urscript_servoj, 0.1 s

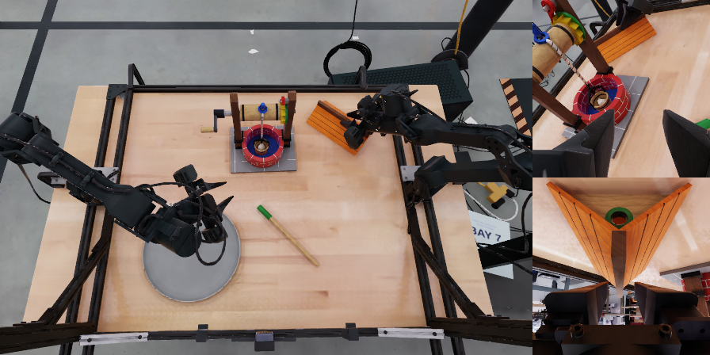R joints -54 66 16 7 -10 -10, 218 -262 65, 48 59 -64, -77 63 0, 33. L joints -30 88 61 -27 -58 -23, -55 86 200, 57 -69 -44, -81 -42 -40, 33. Camera -304 6 933, 36 -2 -93, -2 -100 2
servoj([-0.9367, 1.1600, 0.2849, 0.1292, -0.1796, -0.1798]) # right
rq_move(150) # right
servoj([-0.5266, 1.5437, 1.0666, -0.4632, -1.0121, -0.4019]) # left
rq_move(150) # left

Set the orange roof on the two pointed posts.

servoj([-0.9217, 1.2000, 0.2878, 0.1699, -0.1619, -0.1674]) # right
rq_move(148) # right
rq_move(148) # left
